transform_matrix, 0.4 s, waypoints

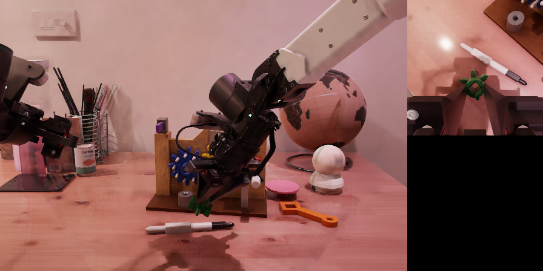R 262 -10 92, 23 47 -85, 67 -71 -21, 24. L 244 234 209, 91 -18 -36, 28 93 24, 46. Camera -338 -16 350, 97 1 -23, 2 -100 0
right matrix: 0.704 0.671 0.232 0.262 0.525 -0.712 0.466 -0.010 0.478 -0.206 -0.854 0.092; gripper: 0.024
left matrix: -0.296 0.281 0.913 0.244 0.318 0.930 -0.183 0.234 -0.901 0.236 -0.364 0.209; gripper: 0.046

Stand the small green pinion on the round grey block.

right matrix: 0.602 0.755 0.259 0.276 0.383 -0.558 0.736 -0.015 0.701 -0.344 -0.625 0.131; gripper: 0.000
left matrix: -0.030 0.394 0.919 0.252 0.498 0.803 -0.327 0.191 -0.866 0.448 -0.220 0.207; gripper: 0.054
